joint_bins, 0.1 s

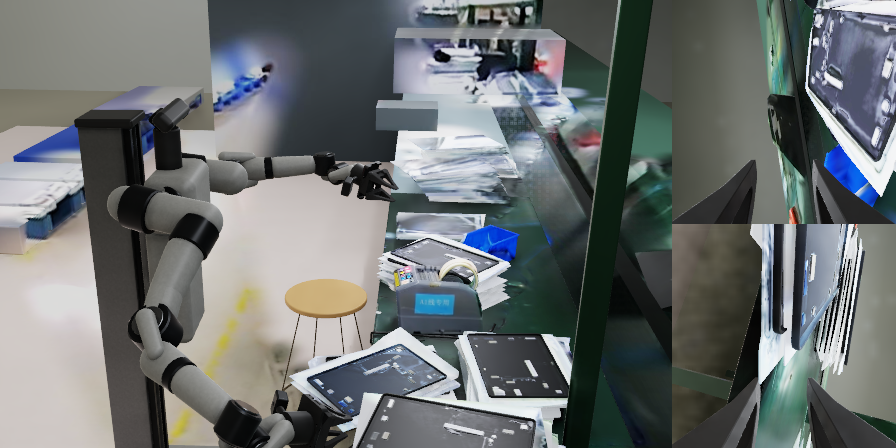R joints 8 56 30 -70 -69 -76 18, 442 -471 25, 75 56 -34, 27 21 94, 30. L joints 12 77 30 -109 -8 -41 -21, 551 323 222, 76 -60 -26, -20 16 -97, 35. Torso joints 480. Base. Camera 475 -1673 861, -4 94 -34, 100 4 0

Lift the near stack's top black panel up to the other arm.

129 126 130 125 134 128 121 83 128 128 128 128 128 128 128 101 128 128 128 128
